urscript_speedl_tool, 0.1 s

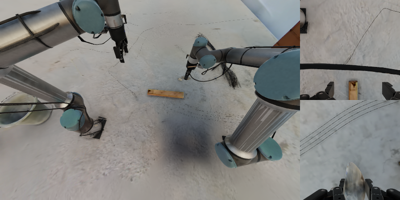R 303 664 609, 1 100 1, -48 1 -88, 40. L -165 384 520, 0 100 0, 13 0 99, 87. Camera 747, -3 87 50, 100 3 0

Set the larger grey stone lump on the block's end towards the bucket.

speedl(in_tool([-0.249, 0.203, 0.006, 0.03, -0.01, -0.45]), a=5) # right
rq_move(253) # right
speedl(in_tool([0.000, 0.000, 0.000, 0.00, 0.00, 0.00]), a=5) # left
rq_move(0) # left
